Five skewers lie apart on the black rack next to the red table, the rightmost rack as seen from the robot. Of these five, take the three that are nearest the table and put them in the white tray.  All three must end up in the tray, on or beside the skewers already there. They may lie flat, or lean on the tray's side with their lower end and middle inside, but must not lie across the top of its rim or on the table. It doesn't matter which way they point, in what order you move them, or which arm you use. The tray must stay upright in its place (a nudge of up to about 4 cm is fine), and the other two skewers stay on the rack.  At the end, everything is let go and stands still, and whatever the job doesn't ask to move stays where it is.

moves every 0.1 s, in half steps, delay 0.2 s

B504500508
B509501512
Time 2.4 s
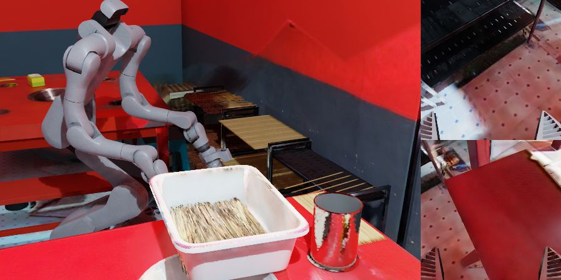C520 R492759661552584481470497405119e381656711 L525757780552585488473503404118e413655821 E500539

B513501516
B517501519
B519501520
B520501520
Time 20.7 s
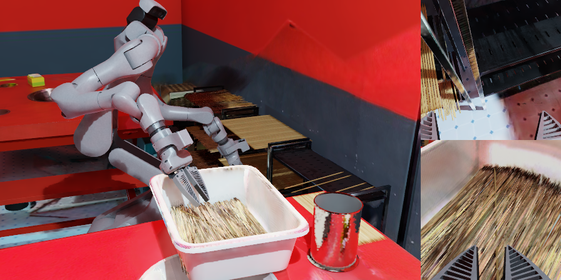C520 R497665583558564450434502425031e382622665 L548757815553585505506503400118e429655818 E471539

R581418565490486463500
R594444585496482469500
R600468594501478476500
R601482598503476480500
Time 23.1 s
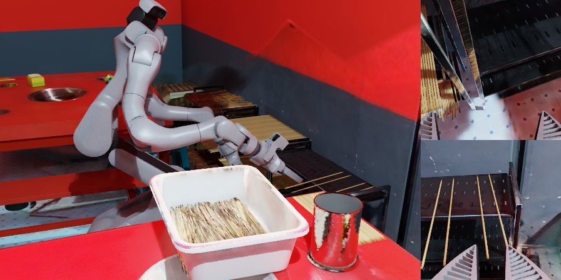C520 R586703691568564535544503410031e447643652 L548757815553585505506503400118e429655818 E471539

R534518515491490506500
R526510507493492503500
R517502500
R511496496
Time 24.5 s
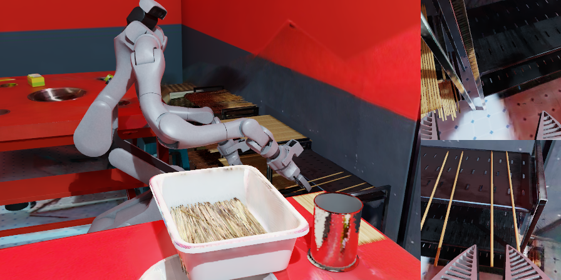C520 R597715697560572535552499415031e467642657 L548757815553585505506503400118e429655818 E471539

R570538537498500501500
R557532531
R547524527
R533516519
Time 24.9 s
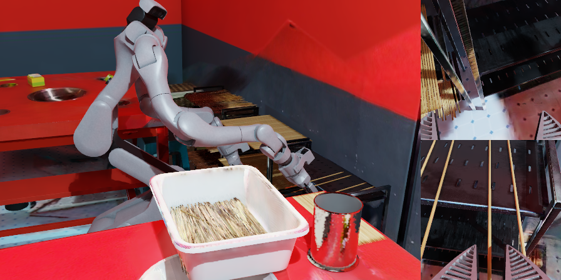C520 R608726703557575533552498414031e479642667 L548757815553585505506503400118e429655818 E471539

R522512517
R513504510
R506500509
R504498505
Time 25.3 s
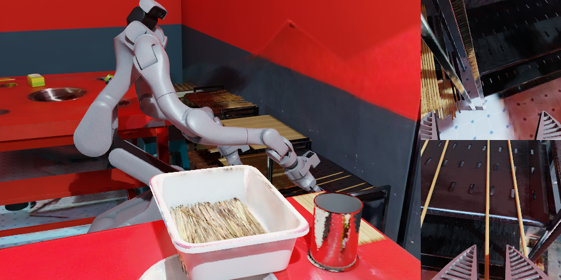C520 R613729705558574533552498414031e484641672 L548757815553585505506503400118e429655818 E471539

R501498504
R501498504
R501498504
hold
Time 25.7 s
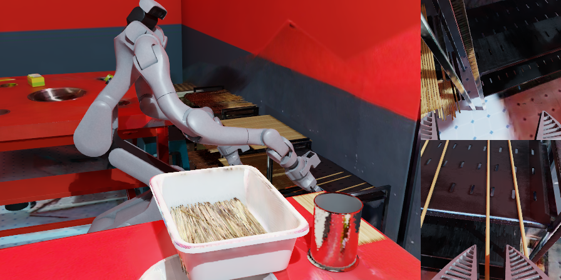C520 R613729705558574534552498414031e484641672 L548757815553585505506503400118e429655818 E471539

R501498504
R501498504
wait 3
R500500500500500500469
R500500500500500500469
R500500500500500500488
hold
hold
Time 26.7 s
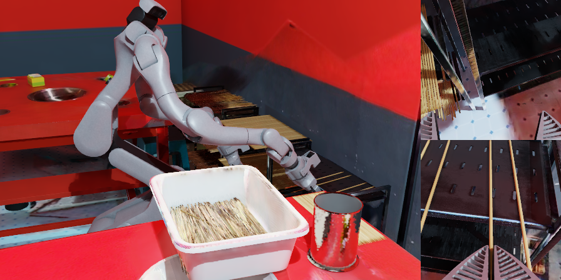C520 R613729705558574534552498414003e484641672 L548757815553585505506503400118e429655818 E471539

hold
R499480498502500499498
R499458498503500497498
R489434489504502494498
R483418483506500493498
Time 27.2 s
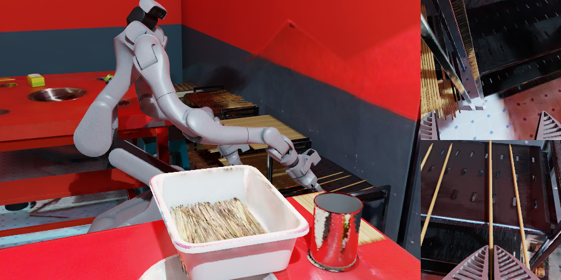C520 R614723706560572535552498415003e483641670 L548757815553585505506503400118e429655818 E471539

R476420477506500493498
R476424473505500491498
R476450477504500494498
R479472480503500497498
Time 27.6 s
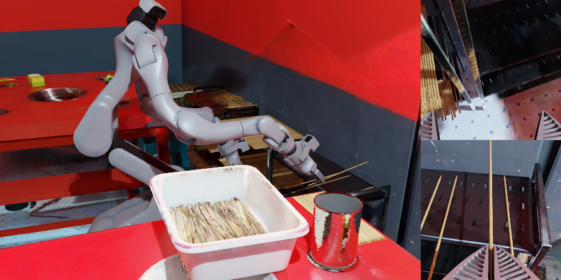C520 R612703703566565538552498414003e477641662 L548757815553585505506503400118e429655818 E471539

R485492489
R490502496
R493504498
R495504498
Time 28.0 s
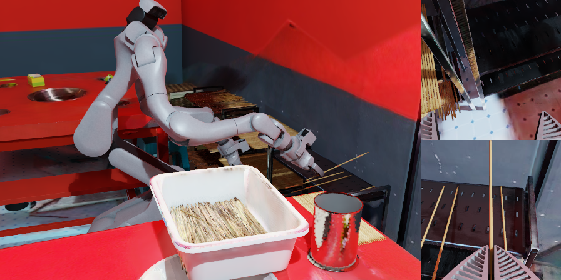C520 R611700701566564539552498415003e473641659 L548757815553585505506503400118e429655818 E471539

R495506498
R495506498
R497504497
R497504497
R497504497
R497504499
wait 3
R488484485504506499498
R474466472506510493498
R451450453511518489498
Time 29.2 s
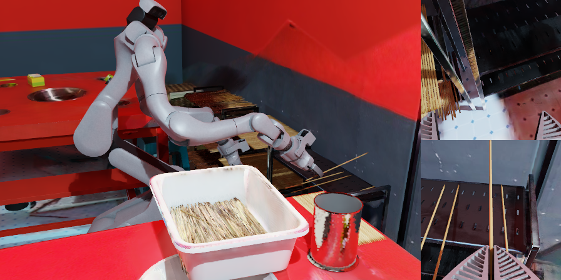C520 R610699700567563539550499414003e470642658 L548757815553585505506503400118e429655818 E471539

R432444443515522488498
R417442436514526486498
R412438436516526485498
R410432436519528484498
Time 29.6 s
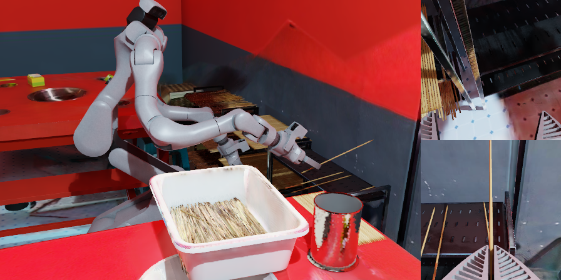C520 R601683686580552532535503407003e453645656 L548757815553585505506503400118e429655818 E471539

R414430435519528484498
R416428434519528484498
R419424431519530484498
R417426425518530484498
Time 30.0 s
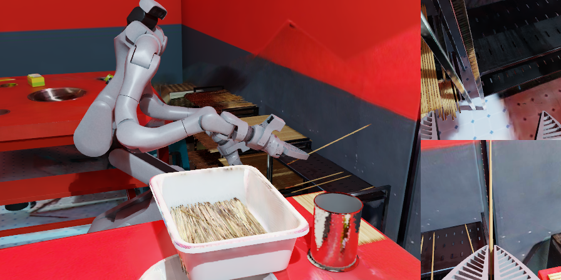C520 R584663669592536518514513402003e427647661 L548757815553585505506503400118e429655818 E471539

R415428422516530485498
R411438415513532490498
R409446411510532494498
R406460408507530497498
